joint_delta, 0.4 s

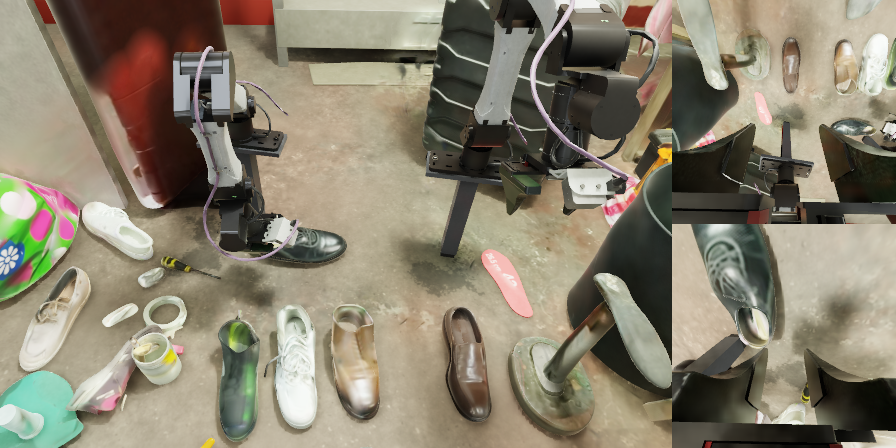R joints 14 136 35 4 -21 -70, 170 -208 123, -19 32 -93, 97 -8 -23, 48. L joints 11 86 83 -63 0 0, 310 344 502, 39 8 -92, 20 -98 0, 86. Camera 866 121 1019, -66 -12 -74, -19 98 0

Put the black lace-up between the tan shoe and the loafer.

R495516480499471475499 L500500500500500500501
